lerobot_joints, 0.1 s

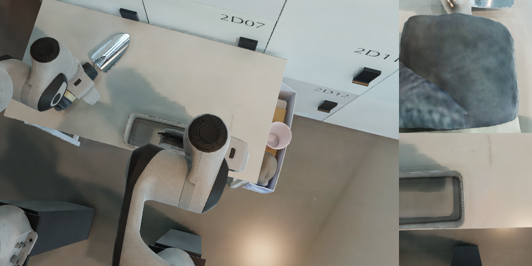R joints -1 -38 -1 -160 1 121 46, 324 -257 297, -2 2 -100, -4 -100 -2, 78. L joints -7 24 -2 -140 2 164 64, 469 169 39, -1 0 -100, -50 -87 0, 78. Camera 209 -278 1346, 15 4 -99, 25 -97 0
{"right_j1.pos": -0.9, "right_j2.pos": -37.9, "right_j3.pos": -1.0, "right_j4.pos": -160.0, "right_j5.pos": 0.5, "right_j6.pos": 121.1, "right_j7.pos": 45.5, "right_grip.pos": 100, "left_j1.pos": -7.3, "left_j2.pos": 24.5, "left_j3.pos": -2.2, "left_j4.pos": -139.8, "left_j5.pos": 2.2, "left_j6.pos": 164.0, "left_j7.pos": 63.5, "left_grip.pos": 100}

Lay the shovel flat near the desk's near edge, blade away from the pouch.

{"right_j1.pos": -0.9, "right_j2.pos": -37.9, "right_j3.pos": -1.0, "right_j4.pos": -160.0, "right_j5.pos": 0.5, "right_j6.pos": 121.1, "right_j7.pos": 45.5, "right_grip.pos": 100, "left_j1.pos": -7.6, "left_j2.pos": 25.7, "left_j3.pos": -1.9, "left_j4.pos": -138.9, "left_j5.pos": 2.3, "left_j6.pos": 164.3, "left_j7.pos": 63.4, "left_grip.pos": 49}
